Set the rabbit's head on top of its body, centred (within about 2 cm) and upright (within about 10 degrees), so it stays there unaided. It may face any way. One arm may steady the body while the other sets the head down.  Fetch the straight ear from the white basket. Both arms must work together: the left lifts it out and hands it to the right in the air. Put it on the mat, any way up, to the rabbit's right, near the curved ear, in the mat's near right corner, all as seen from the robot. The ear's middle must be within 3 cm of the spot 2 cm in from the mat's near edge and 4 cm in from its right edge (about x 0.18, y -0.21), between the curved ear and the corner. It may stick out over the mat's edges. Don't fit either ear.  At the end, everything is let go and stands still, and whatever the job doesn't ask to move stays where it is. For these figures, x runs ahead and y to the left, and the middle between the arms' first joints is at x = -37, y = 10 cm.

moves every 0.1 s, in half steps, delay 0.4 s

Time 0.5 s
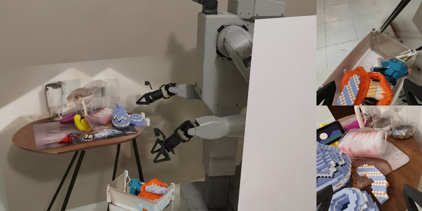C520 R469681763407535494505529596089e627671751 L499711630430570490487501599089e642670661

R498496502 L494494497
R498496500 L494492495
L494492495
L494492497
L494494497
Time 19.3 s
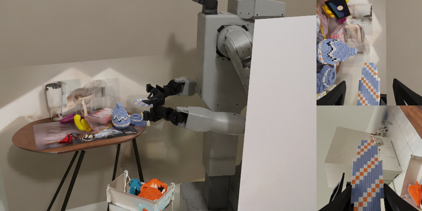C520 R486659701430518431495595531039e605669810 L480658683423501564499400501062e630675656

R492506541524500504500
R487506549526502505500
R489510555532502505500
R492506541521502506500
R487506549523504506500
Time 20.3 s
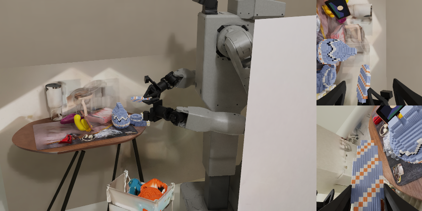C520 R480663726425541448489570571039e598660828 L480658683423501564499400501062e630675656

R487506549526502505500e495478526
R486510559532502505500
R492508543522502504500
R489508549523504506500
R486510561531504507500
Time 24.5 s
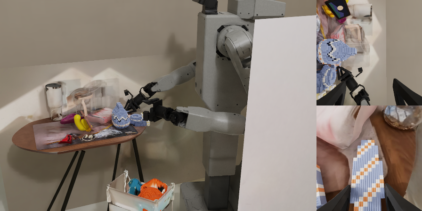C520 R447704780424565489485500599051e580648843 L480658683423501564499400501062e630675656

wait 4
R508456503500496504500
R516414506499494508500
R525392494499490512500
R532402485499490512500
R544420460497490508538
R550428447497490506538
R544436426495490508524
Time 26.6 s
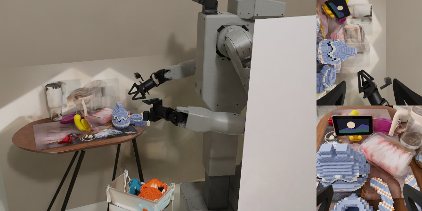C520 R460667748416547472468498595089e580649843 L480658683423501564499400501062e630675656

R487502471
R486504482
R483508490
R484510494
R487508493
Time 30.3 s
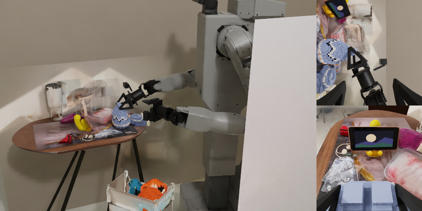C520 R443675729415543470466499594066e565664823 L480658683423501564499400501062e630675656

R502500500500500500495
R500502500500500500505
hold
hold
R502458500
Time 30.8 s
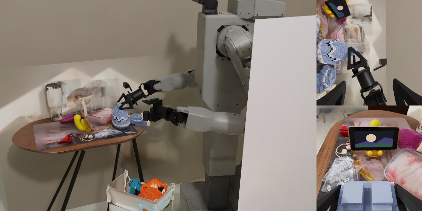C520 R443675729415543470466499594066e565663823 L480658683423501564499400501062e630675656

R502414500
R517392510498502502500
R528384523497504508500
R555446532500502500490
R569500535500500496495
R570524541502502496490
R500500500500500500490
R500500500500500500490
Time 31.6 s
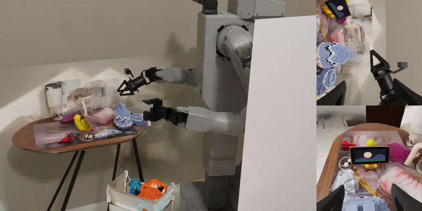C520 R448652732413540471468499595055e565662825 L480658683423501564499400501062e630675656

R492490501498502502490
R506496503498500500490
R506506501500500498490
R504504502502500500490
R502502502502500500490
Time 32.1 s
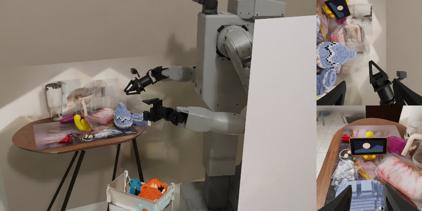C520 R454655736413541472469499595036e571660830 L480658683423501564499400501062e630675656

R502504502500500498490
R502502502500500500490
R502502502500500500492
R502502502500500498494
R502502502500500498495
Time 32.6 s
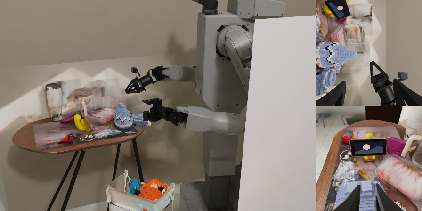C520 R455655736413541472469499595015e572659830 L480658683423501564499400501062e630675656

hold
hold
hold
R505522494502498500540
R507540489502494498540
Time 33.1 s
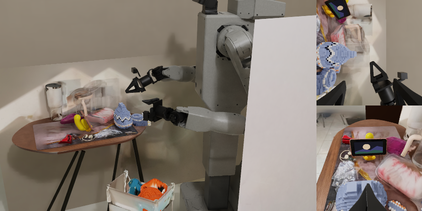C520 R455655736413541472469499595000e572659830 L480658683423501564499400501062e630675656

R505534492500496498540
R502530496500498500540
R501526492500498500540
R503530490502496500530
R503520494502498500513
R500514498
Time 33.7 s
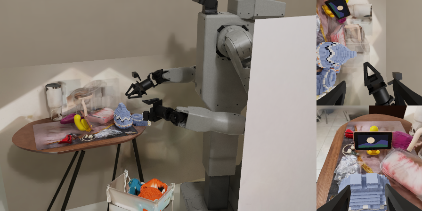C520 R456661734415542470466499594059e573659831 L480658683423501564499400501062e630675656

R500514496500498500500
R500514496
R502516496
R502514496500498500500
R503514494
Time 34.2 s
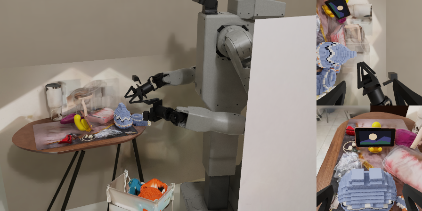C520 R456666732415543468464499593088e573659831 L480658683423501564499400501062e630675656

R500514498
R500508500
hold
hold
hold
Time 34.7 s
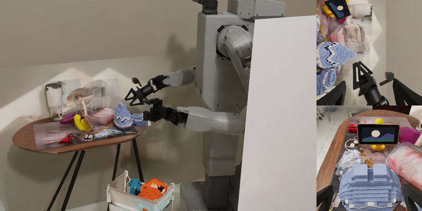C520 R457670731416543467463499593088e574659831 L480658683423501564499400501062e630675656

R485508492500498500500
R471514487
R465516488
R469506489500498502500
R477504492
R481502492
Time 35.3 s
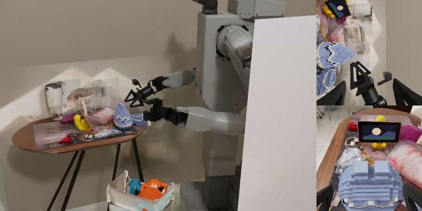C520 R456674730417545466461499592088e573660830 L480658683423501564499400501062e630675656

R482504494
R485502490
R485502492
R485504492498498502500
R488500495
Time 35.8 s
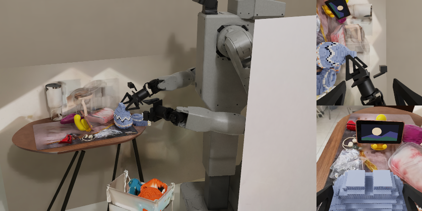C520 R450676729417544465461499592088e569661827 L480658683423501564499400501062e630675656

R492498499500500502492
R498496498500500500492
R498498498500500500485
R498498498500500500485
R498498500500500500485
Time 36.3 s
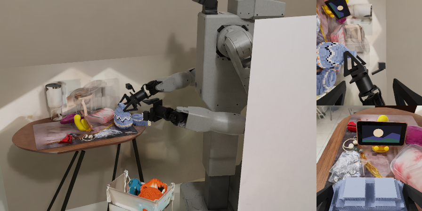C520 R448677728417543464460499592085e567662826 L480658683423501564499400501062e630675656

R498502502502500500485
R498502502502500500485
R498502500500500498492
R498502500500500498492
R498502502500502500492
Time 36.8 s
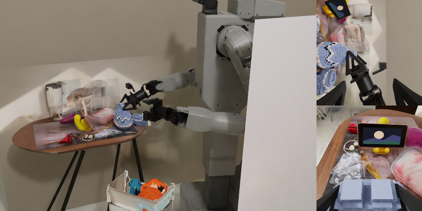C520 R447676727417542464460499591066e567662826 L480658683423501564499400501062e630675656

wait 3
R498490502
R498480502
R500474500
R500468498
R498472498
R494474497
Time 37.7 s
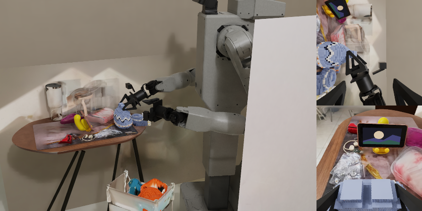C520 R448676727417543464460499592066e567662826 L480658683423501564499400501062e630675656

R494480499
R496482498
R496482498
R496482498
R496482498
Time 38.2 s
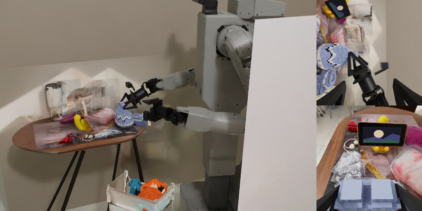C520 R448675727418545465460499592066e567662826 L480658683423501564499400501062e630675656

R496482500
R496486500
R496492500
R498494500
R498494500
R498496500
R498496500
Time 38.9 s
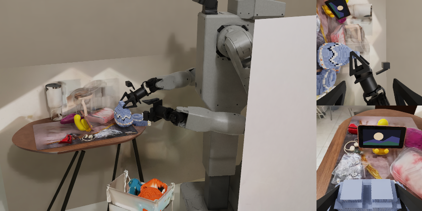C520 R448673727418544464460499592066e566662826 L480658683423501564499400501062e630675656

R498496500
R498496500
R498494500
R498496500
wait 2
R506452505
R509404509
R530412523500502504490
R547452537500506504490
R564500547502508496490
R550520527503504492490
R546518523500502496490
R537506532500506500490
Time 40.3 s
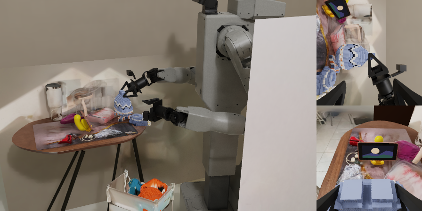C520 R450654732414539467463498593066e567660828 L480658683423501564499400501062e630675656

R541506536502506502490
R540518526502504498490
R532516521
R519508512
R507508507
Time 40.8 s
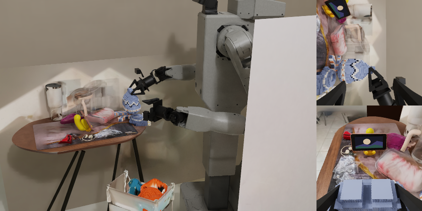C520 R461658740414542472468499595066e578656835 L480658683423501564499400501062e630675656

R504516502e513504495
R504520502e515506493
R504520502
R506522501
R506520501
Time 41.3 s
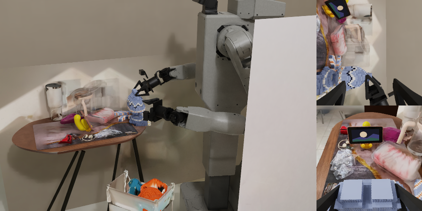C520 R465660743414542472469499595066e583653839 L480658683423501564499400501062e630675656

R504516502
R504510500
R504506500
hold
hold
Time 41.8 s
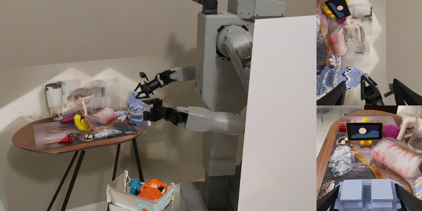C520 R466665743414543473469499595066e585653839 L480658683423501564499400501062e630675656

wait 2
R502502498500500498525
R500502498500500500525
R500502500500500498517
R502508500
R502508500
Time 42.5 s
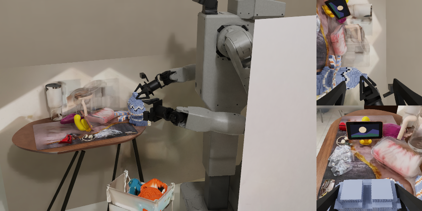C520 R466665743414543473469499595073e586653839 L480658683423501564499400501062e630675656

R502508498
R502508498
R523486506
R547464513
R561452516
R565462514
R541488508e529482513
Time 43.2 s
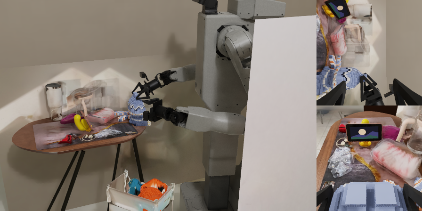C520 R466662744413542473469499595089e587652840 L480658683423501564499400501062e630675656

R518508502e518498500
R506520501
R502514502
R502510500
R502510500
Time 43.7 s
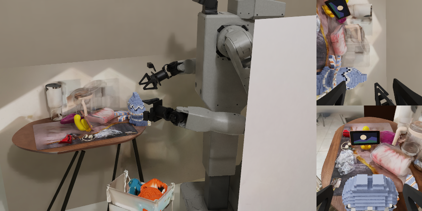C520 R477652747413542472469499595089e592646845 L480658683423501564499400501062e630675656

R502510500
R502510500
R502510500
R502510500
R500508500
R500506500
R500504500
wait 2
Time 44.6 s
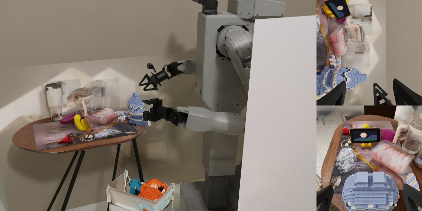C520 R477652747414542473469499595089e592647844 L480658683423501564499400501062e630675656

hold
hold
hold
hold
hold
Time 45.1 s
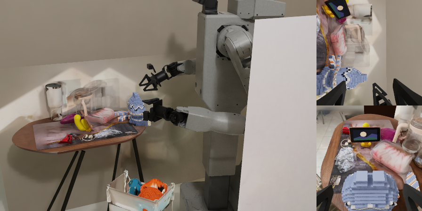C520 R477653747414543473469499595089e592647844 L480658683423501564499400501062e630675656

hold
hold
hold
hold
hold
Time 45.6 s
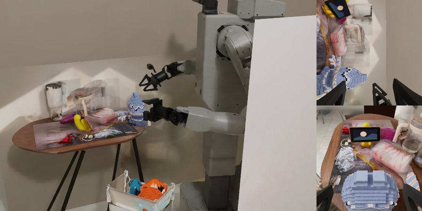C520 R477653747414543473469499595089e592647844 L480658683423501564499400501062e630675656

hold
hold
hold
